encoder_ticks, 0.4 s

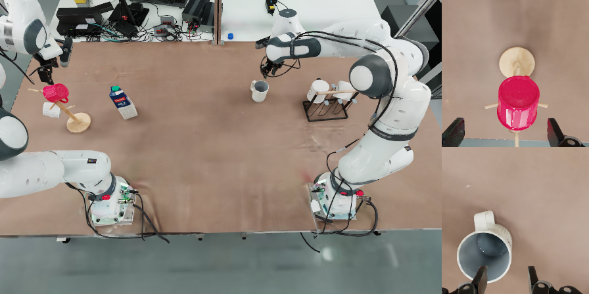R joints 16 22 9 -108 -4 130 0, 569 -258 163, 0 0 -100, 49 -87 0, 44. L joints -2 -26 12 -135 25 111 88, 400 701 360, -3 32 -95, -100 -7 0, 85. Camera -280 28 1127, 41 -2 -91, -2 -100 1
2224,2293,2153,817,2004,3530,2044,44,2028,1750,2185,506,2333,3315,3051,85

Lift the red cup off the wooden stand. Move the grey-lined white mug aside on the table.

2228,2343,2149,805,1990,3590,2055,44,2033,1720,2208,425,2374,3384,3078,85
